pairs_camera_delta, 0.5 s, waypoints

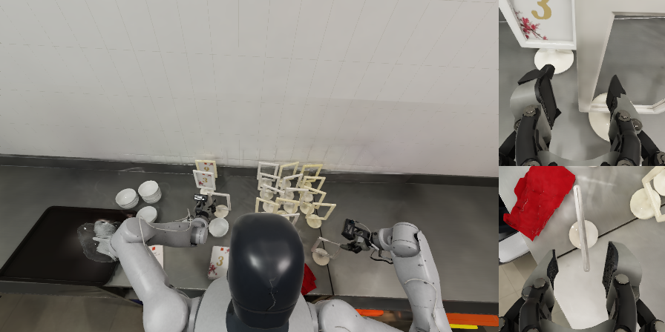R 414 332 922, -55 31 78, 46 -67 59, 51. L -226 200 1198, 11 -52 85, 99 8 -8, 51. Camera 1157, 3 -65 -76

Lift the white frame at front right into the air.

R: position x=-26 y=+25 z=+45 rotation rx=-0.2 ry=+0.0 rz=-0.4 grip=+1 | L: position x=-6 y=+35 z=-57 rotation rx=+0.0 ry=+0.0 rz=+0.1 grip=+1
